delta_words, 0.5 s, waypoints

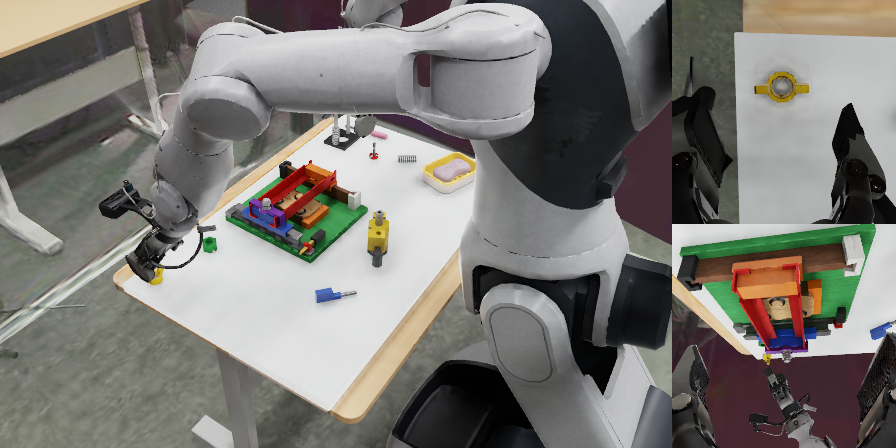R 18 718 1194, -25 93 -28, 73 -1 -68, 108. L -343 817 879, -43 87 26, 52 0 85, 74. Camera 883, 0 64 77, 100 0 0

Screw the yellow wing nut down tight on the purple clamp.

R open 2 L left 4 down 29 away 4 tipaway 0 open 1
